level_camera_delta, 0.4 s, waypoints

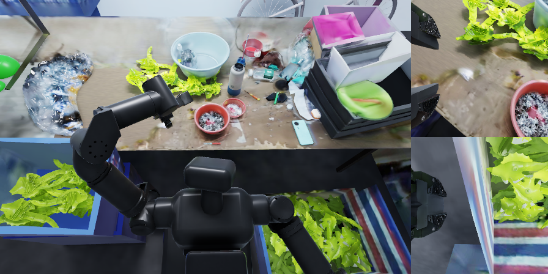R 742 1323 -186, 60 80 1, 80 -60 2, 0. L -191 856 598, -20 87 44, 50 48 -72, 59. Camera 1073, 2 87 49, 100 -2 0

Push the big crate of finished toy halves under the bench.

R512518509501499499501 L500500500500500500499
